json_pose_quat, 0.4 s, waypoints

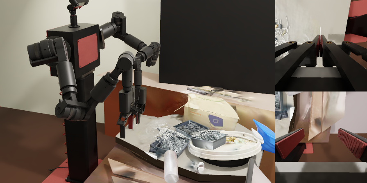R 433 -435 217, -2 1 -100, -1 -100 -1, 86. L 328 6 66, 0 -1 -100, -99 10 -1, 1. Camera 937 -1676 912, -32 88 -34, 94 34 0
{"right": {"position": [0.433, -0.435, 0.217], "rotation": [0.004, -1.000, 0.007, 0.011], "gripper": 0.086}, "left": {"position": [0.328, 0.006, 0.066], "rotation": [0.000, 0.670, -0.742, 0.004], "gripper": 0.001}}

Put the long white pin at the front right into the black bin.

{"left": {"position": [0.441, -0.081, 0.127], "rotation": [0.008, 0.648, -0.751, 0.123], "gripper": 0.000}}
